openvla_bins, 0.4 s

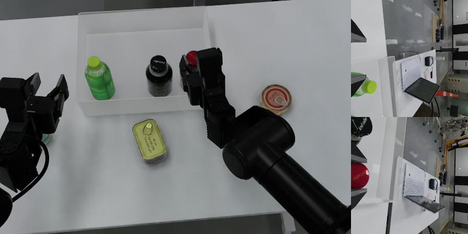R 45 -132 990, -22 -68 70, 97 -22 9, 38. L -261 -73 881, 8 -70 71, 100 7 -4, 47. Camera 992, 0 -40 -92

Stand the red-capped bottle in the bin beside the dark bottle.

128 128 128 128 128 128 52 128 128 128 128 128 128 115
